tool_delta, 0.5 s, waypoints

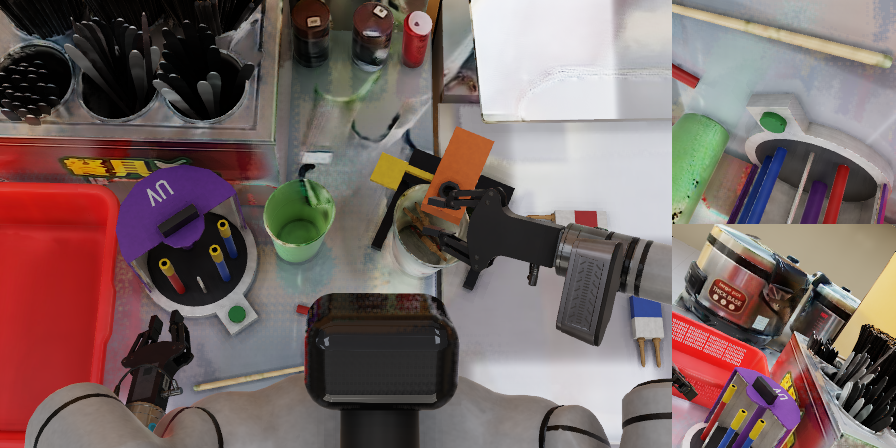R 112 917 325, -87 33 36, 16 -51 85, 25. L -217 1114 250, 5 46 88, -92 37 -14, 24. Camera 1220, 0 95 33, 100 0 0

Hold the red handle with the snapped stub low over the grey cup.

R430434565527454543501 L518519493492541445501
